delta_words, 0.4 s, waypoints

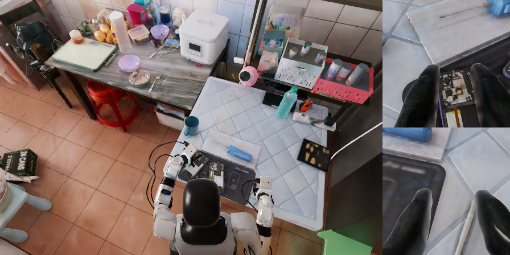R 306 1076 390, 15 57 81, 99 -1 -17, 38. L 17 1081 560, 71 44 55, 60 1 -80, 27. Camera 1158, -2 83 55, 100 2 0

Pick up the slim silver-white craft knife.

R left 1 up 5 near 9 tipnear 6 ccw 26 tipright 1 close 12 L right 0 close 1
